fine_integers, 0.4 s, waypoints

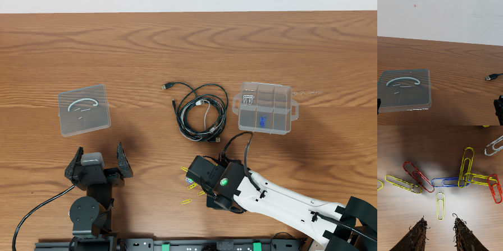R 136 -38 40, -1 -1 -100, -8 -100 1, 18. L 240 270 166, 99 11 -13, 12 -99 2, 86. Camera 41 30 897, 34 3 -94, 1 -100 -3
13562,-3794,3978,31297,-1235,-168,1817,23968,26974,16635,-23126,-1578,-20324,8591

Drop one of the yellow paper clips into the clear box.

13171,-3957,2182,31282,-1259,-166,1789,23968,26973,16644,-23123,-1577,-20327,8591
